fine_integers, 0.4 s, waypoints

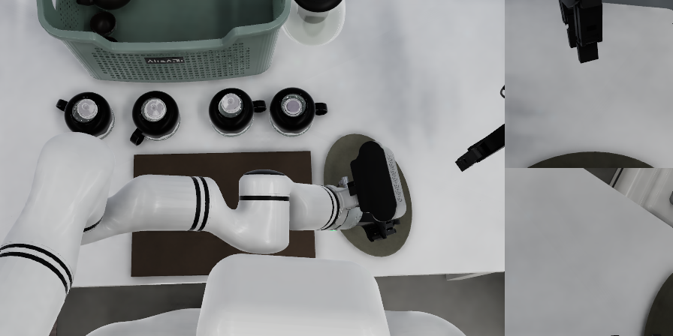R 299 -315 115, -14 25 -96, -47 83 29, 28. L 234 -193 65, 10 -61 -79, -99 -16 -1, 29. Camera 71 21 1014, 24 -1 -97, -4 -100 0
29865,-31453,11547,7721,-29391,-4353,2814,23351,-19312,6474,19993,-17121,6919,2876

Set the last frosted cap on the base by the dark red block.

29875,-31472,11544,7723,-29395,-4341,2800,33201,-8109,9634,22242,-12999,9937,2336
